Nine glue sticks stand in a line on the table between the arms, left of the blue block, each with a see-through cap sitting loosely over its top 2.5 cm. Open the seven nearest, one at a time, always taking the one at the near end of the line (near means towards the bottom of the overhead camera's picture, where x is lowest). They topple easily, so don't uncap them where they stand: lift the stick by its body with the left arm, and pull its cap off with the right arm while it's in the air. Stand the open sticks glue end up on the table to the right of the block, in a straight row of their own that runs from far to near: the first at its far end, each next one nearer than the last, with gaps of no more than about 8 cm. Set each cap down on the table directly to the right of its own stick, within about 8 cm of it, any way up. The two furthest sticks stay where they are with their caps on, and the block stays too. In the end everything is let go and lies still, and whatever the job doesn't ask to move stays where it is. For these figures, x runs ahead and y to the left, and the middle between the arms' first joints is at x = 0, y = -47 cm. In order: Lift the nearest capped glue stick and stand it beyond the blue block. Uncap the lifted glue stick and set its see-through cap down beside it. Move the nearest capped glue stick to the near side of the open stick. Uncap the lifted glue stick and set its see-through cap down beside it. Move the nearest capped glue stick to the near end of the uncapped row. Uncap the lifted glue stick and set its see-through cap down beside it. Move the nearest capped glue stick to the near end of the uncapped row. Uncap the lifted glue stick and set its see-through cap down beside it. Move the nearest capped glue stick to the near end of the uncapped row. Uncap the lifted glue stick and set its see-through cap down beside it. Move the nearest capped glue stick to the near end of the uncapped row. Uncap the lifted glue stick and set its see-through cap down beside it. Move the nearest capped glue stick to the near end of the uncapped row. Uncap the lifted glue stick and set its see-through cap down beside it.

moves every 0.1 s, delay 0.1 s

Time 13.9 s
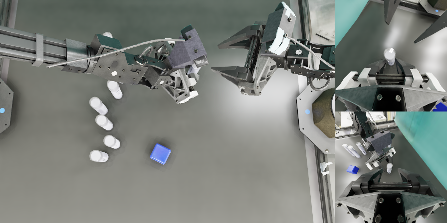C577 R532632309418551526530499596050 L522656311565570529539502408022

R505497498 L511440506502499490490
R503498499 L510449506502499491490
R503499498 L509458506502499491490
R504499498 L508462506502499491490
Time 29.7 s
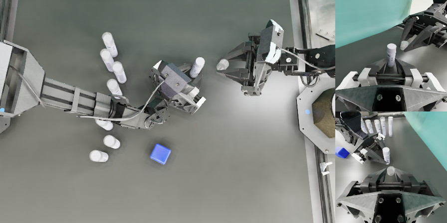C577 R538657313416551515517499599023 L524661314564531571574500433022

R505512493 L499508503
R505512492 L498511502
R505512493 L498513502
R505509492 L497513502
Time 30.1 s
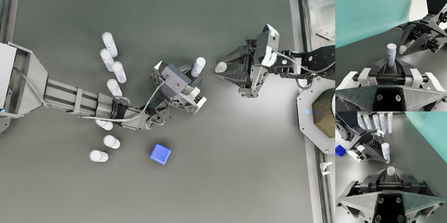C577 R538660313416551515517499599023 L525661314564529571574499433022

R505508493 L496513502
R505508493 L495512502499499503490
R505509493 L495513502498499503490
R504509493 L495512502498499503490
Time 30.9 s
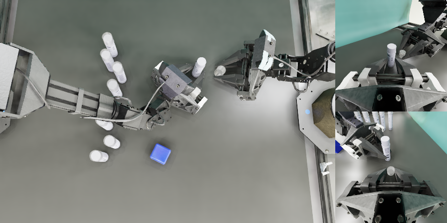C577 R539665313416552515517500598023 L525661314564529571575499433022

R503500494 L495512502
R503500494 L495512502
R503500494 L495512502
R503500494 L495512502
R503499494 L495512502
R503499494 L495512502
R503499494 L495512502
R503499494 L495512502
R503499494 L495512502
R503499494500499500514 L496508501499500503514
R503499494500499500506 L499504501499500502509
R503499494500499500513 L499503501499499502517
R503499493500498500508 L499501502499499501511
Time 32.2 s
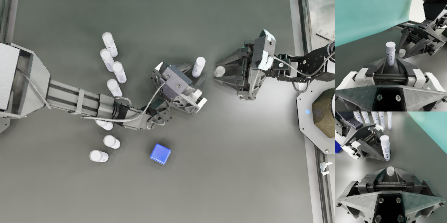C577 R539665313416552516518500598033 L525663314564531571574500433035

R503499493500498501506 L499501502500499501506
R503499493 L499500502
R504500493
R503500493
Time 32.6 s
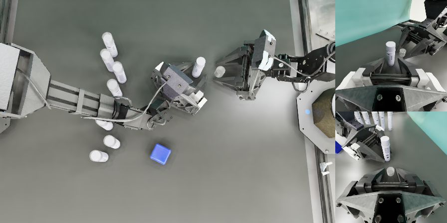C577 R539665313415551515518499598038 L525663314563531571575500433041

R505494493 L498486499
R508488493 L496472496
R509482493 L494459493
R511480493 L492451491
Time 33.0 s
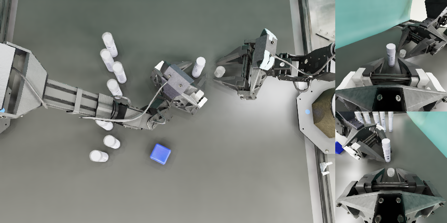C577 R539661313415551515517499599038 L524657313562532572575502434041

R511481493 L491453491
R511476491499500499511 L488447489
R510470488499500499511 L484441487
R505472484500499499506 L479451479497499499510
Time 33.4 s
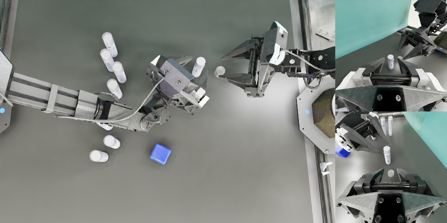C577 R541652313415551516519500598048 L521641309562532572575502434041

R501477481 L473467474496497500510
R499482480 L471479472496497501506
R496482481 L470487471497496501500
R493481483 L469491471497496501500
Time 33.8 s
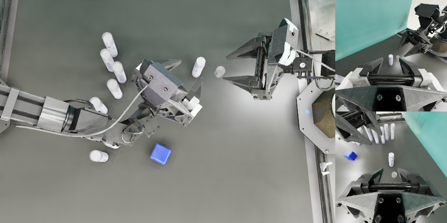C577 R540645307416552516517499598048 L513632299560535572577499436051

R491480483 L468493470497496502500
R494486488 L477494481498497502500
R495487489 L477495481498497502500
R494485489 L473495480497497502500
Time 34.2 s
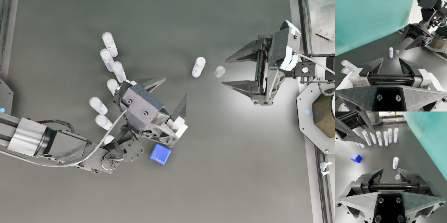C577 R538640304416552516518499598048 L505631290556538573580499440051

R492482486 L469494474497496502500
R495488489 L478496480
R495489491 L478496480498498501500
R495489492 L474496479497497501500
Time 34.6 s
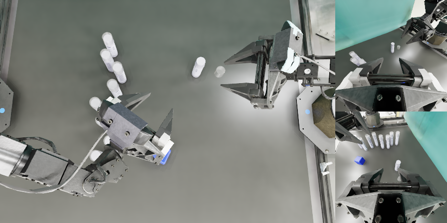C577 R537635301416552516518499598048 L498630281553541574582499442051

R494487490 L469495474497496502500
R495491492 L478497480498498501500
R496492493 L478497481498497501500
R497493495 L474497480497496502500
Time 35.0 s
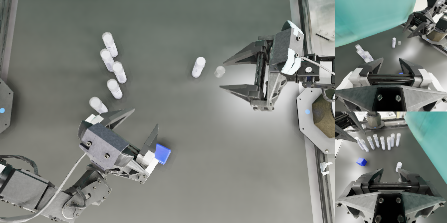C577 R535633299416553515517499598048 L490629273550544575584499445051

R496492493 L470495474497496502500
R497494495 L479495479497498500500
R498495496 L481494479497497500500
R499496497 L478493478496496500500
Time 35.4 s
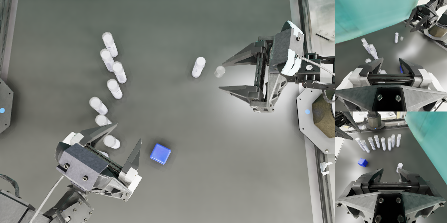C577 R535632298416553515517499598048 L482629265546548575585500448051

R499497497 L473493472496496500500
R498497497 L481494478497498500500
R498497497 L481494479497497500500
R499498497 L479494477497496500500
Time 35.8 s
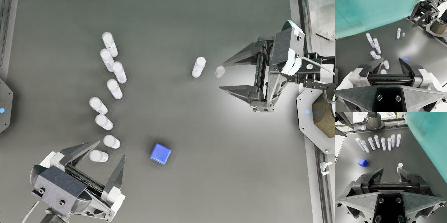C577 R535632298416553515518500598048 L474627256542550575587500451051

R498497497 L474493471496496501500
R498497497 L482496478497498500500
R498497497 L481501480497496501500
R499498497 L478505478497495502500
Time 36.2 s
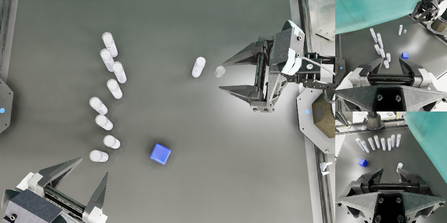C577 R535632298416553515518500598048 L467625248539554575589498455051

R499497497 L474507474496495502500
R499498497 L481521483496496503500
R499498498 L491534497496495503500
R499498498 L498541507497494503500
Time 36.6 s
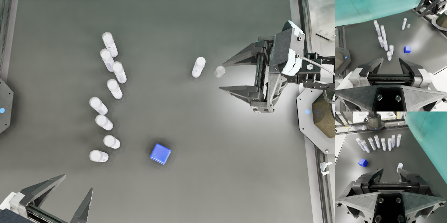C577 R535631298416552515517499599048 L460630240534559573591498459051

R499498498 L499530510499496503500
R499498498 L500526513500496503500
R499498498 L501526514500496502500
R499498499 L502527515500496502500
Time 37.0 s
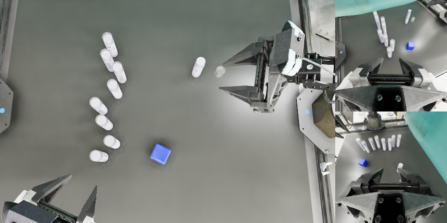C577 R535631298416552515517499599048 L460639242531562572593498462051

R499498499 L501524514500497502500
R499498499 L500521513500497502500
R499498499 L499516511501497502500
R499498499 L499513511501498502500
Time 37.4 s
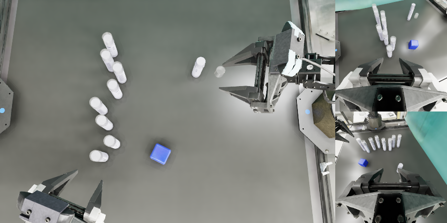C577 R535631298416552515517499599048 L461645244529563572593498464051

R499498499 L499513511501498502500
R499498499 L499513511501497501500
R499498499 L499514511501497502500
R499498499 L498513511501498502500
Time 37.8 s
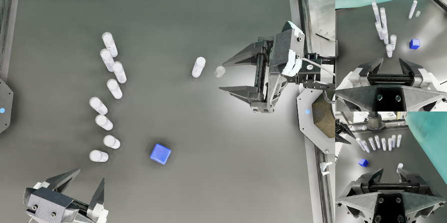C577 R534631298416552515517499599048 L462648244528564571594498465051

R499498499 L498512511501498502500
L498509509502498501500
L498507508502498501500
L498505508
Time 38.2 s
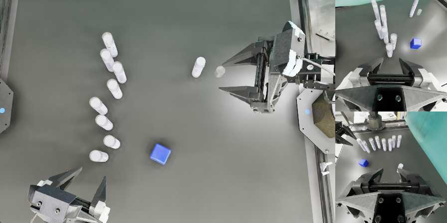C577 R534631297416552515516499599048 L462650245528564571594499465051

L498504509
L498505508
L498505508
L498504509
L498504508
L498504509
L498504508
L498505508
L498505508
L498504508
L499508513
L501511517
L504515521501499501495
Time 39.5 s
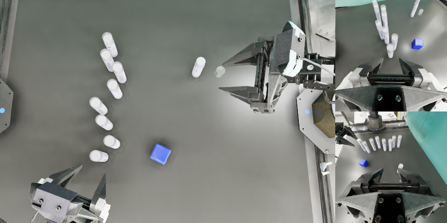C577 R534631297416552515516499599048 L462651248527564572594499466051

L505518523501499501495
L505518522
L504516519
L504514516
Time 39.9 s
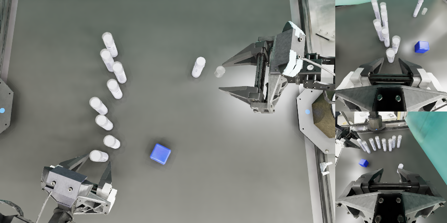C577 R534631297416552515516499599048 L464657254526564573594500467047

L503512514
L502508510
L500505507
L499503504500500500467
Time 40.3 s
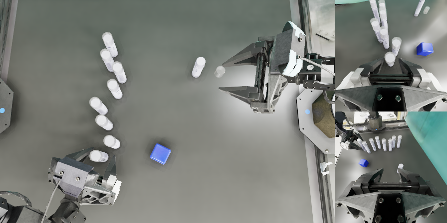C577 R534631297416552515516499599048 L465659257526564572594500466047

L498502503500500500467
L499501502500500501480
L498501503501500501493
L499500503501500500494
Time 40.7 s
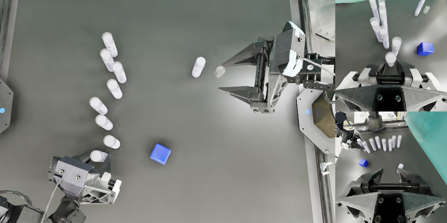C577 R534631297416552515516499599048 L465660257526564572594499466021

L498501503501500500494
L496487498
L495472493
L495455488500502500490
L497444483498505499490
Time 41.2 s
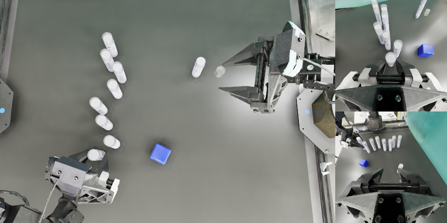C577 R534631297416552515516499599048 L464653257525562574594502467021

L498436484498508499504
L499431487498511498500
L511444498498512498500
L522460508498513498500
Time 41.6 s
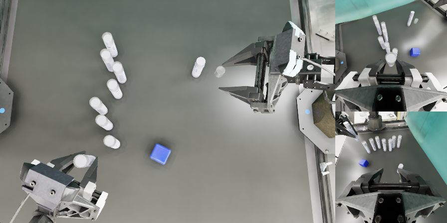C577 R534631297416552515516499599048 L463633254533563570589503455021

L528472515498511498500
L532484521498509497500
L534494524498508497500
L534499525499508498500
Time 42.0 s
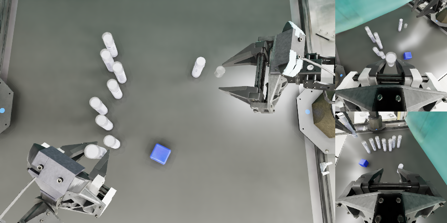C577 R534631297416552515516499599048 L474628260542564564583501444021

L524500520500506499500
L524501520500506499500
L527503521500507499500
L531505527500508500500
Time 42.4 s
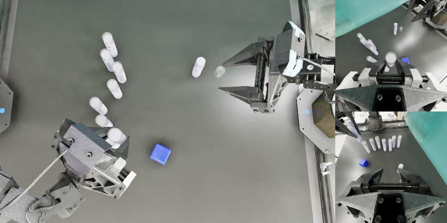C577 R534631297416552515516499599048 L483629267548564560579500438021

L523505521500506500500
L523506520500506500500
L527507520501507500500
L532508526501508500500
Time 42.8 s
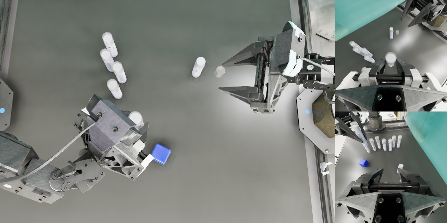C577 R534631297416552515516499599048 L492631275552564556574500432021

L526505520501506500500
L528502519500506499500
L532501519499507499500
L536502523499508498500
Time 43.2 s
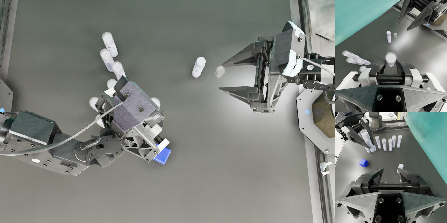C577 R534631297416552515516499599048 L500634282555565552568502427021

L528500519500505498500
L529501518500506498500
L533502518500508498500
L536504522499508498500
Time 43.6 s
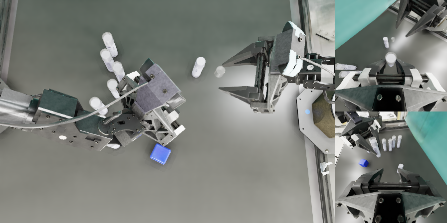C577 R534631297416552515516499599048 L510637290559565548562502422021

L534508523499507498500
L530511519499507498500
L525511514500507498500
L517503507500504498500
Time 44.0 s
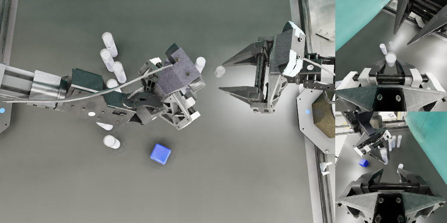C577 R534631297416552515516499599048 L518643297562566543556501417021

L514503505500503498500
L514503503500503498500
L513504504500503498500
L512502505499502497500
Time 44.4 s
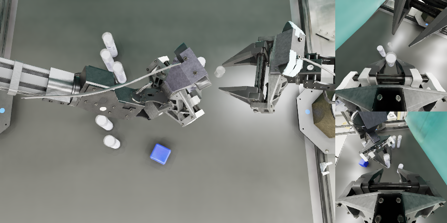C577 R534631297416552515516499599048 L521647299563566541553502415021

L510498504499501497500
L508497502
L507498501
L508500501
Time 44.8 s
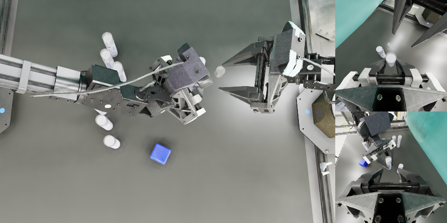C577 R534631297416552515516499599048 L522649300564566541553502415021

L508500502
L507499502
L506496502
L506494501
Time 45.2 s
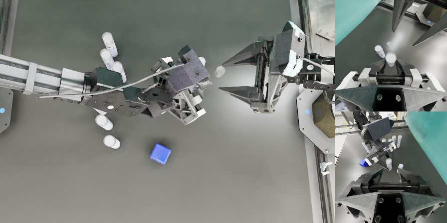C577 R534631297416552515516499599048 L523651300564565541552502415021

L506493501
L506493501
L506492501
L505493501
L505493501
L504494501
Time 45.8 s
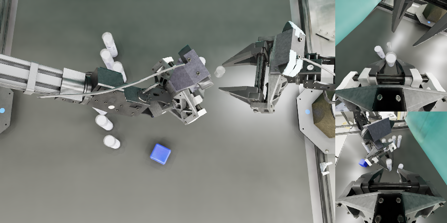C577 R534631297416552515516499599048 L523651300564565540552501415021

L504494501
L504494501
L504494500
L504494500
L503495500
L501497500
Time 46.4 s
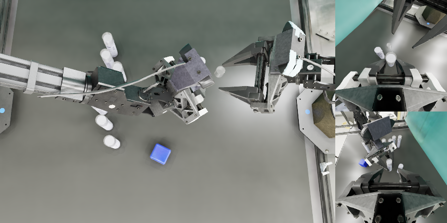C577 R534631297416552515516499599048 L524650300565565540552501415021

L501498500
L501498500
L501498500
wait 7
R495502500500497500500
R490505500500495500500
R482507501502491500500
R478508503503488500500
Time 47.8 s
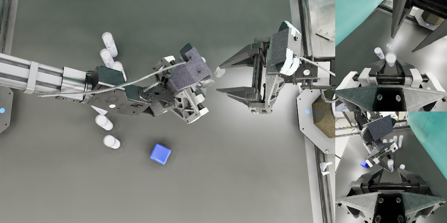C577 R531632297415551510513502599048 L524650300565564540552500415021

R478509502503490499500
R480509502503494499500
R483509501
R484508501
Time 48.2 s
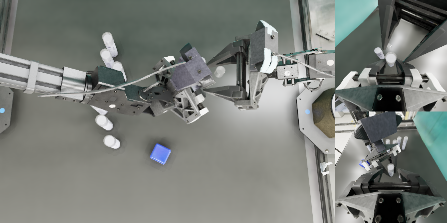C577 R524635298415552504505499600048 L524650300565564540552500415021

R489505500
R493501499
R496499497500499501465 L502496502
R496499497500499501465 L502497503
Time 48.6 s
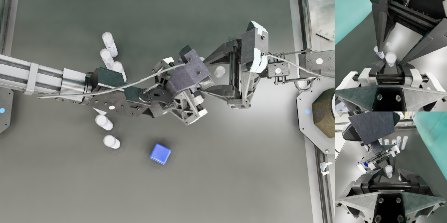C577 R522637298415552505506500600036 L524651300565565540553500415021

R498499498500499501478 L502497503
R498498500500499501491 L502498500
R499499500501499500491 L502498500
R499499500501500500491 L502497500
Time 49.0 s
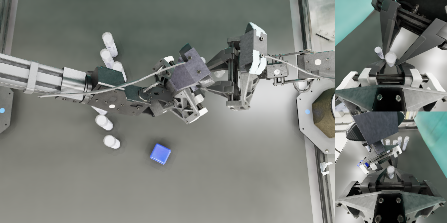C577 R522637298415552504504500600024 L524651300564565540553500415021

R499486501 L501497500
R499472500 L501497499
R505463500 L502498499
R511464501503499502490 L501498500500500500490
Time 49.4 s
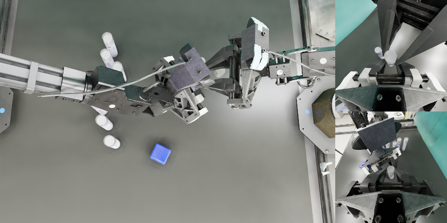C577 R522630297415552504506503600024 L524650300565565540553500415021

R511476502505499501490 L501498500
R521492505505501500490 L500499500500501500504
R531503505504503500490
R540512505502504499490
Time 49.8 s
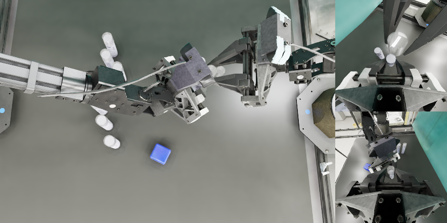C577 R528624297414550505506500600024 L525650300565565540552500415021

R530513504501503499490
R519519503500503499490 L499504501
R512521502500503498490 L499504501
R511528501498504498490 L499509501
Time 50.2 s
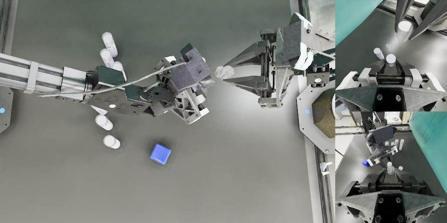C577 R536628298414549509508497600024 L525650300566564540552500414021

R510526501498504498490 L498509501
R512534500497505499490 L498515501
R510527500496505499490 L497516501
R508533500496505499490 L497521501
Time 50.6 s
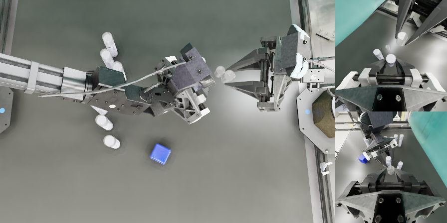C577 R538636298414550511511497599024 L526650300567563540552499414021

R505539501497505499490 L496524501
R505547500498505498490 L496527501500499503500
R505534500498504498490 L496523501500499503500
R506530500499503499490 L495523501501500503500
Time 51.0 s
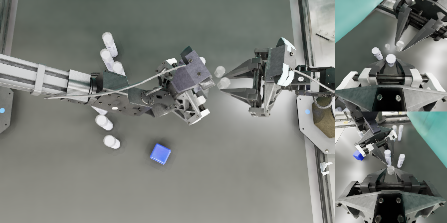C577 R538648298415550513515500599024 L526654300567563540552499415021

R506530501500503499490 L495522501
R507530499 L495522500500500503500
R507522499 L494520500500500504500
R507519499 L494521500500500504500
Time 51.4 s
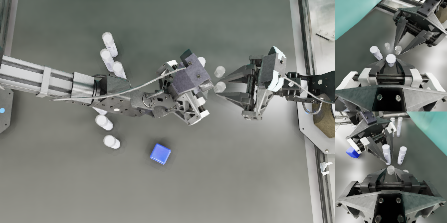C577 R538656298415550516518500598024 L526656300567562540552499414021

R507517499 L494522500500499503500
R508516499 L494522500
R507511499 L494519501
R507510499 L494518499500500503500
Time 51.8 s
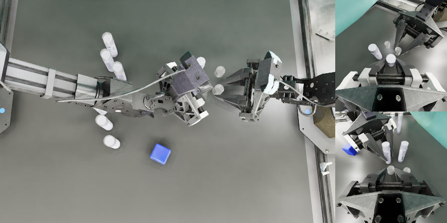C577 R538660298415550516518500598024 L527659300567562540552499415021

R507510499 L494520499500500503500
R507511499 L493520500500500503500
R506510499 L493521500500500503500
R506508499 L493520500500500504500
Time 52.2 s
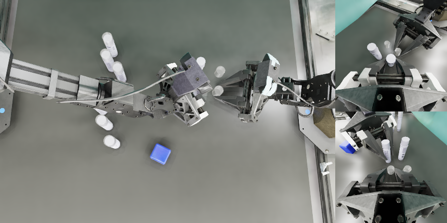C577 R538663298415551516518500598024 L527659300568561540552498415021

R505505499 L492520500500500504500
R505503499 L492520500499499504500
R505503499 L492520500499499505500
R505503499 L491520500499500505500
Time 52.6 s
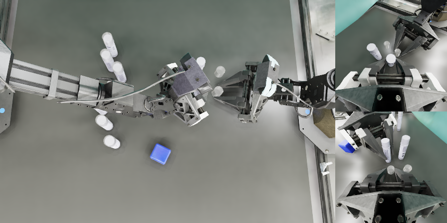C577 R538664298415550516518500598024 L527659300568561540552499414021

R505503499 L491520500500500504500
R505503500 L492520500499499504500
R505503499 L491520500499499504500
R505503499 L491520500499499505500
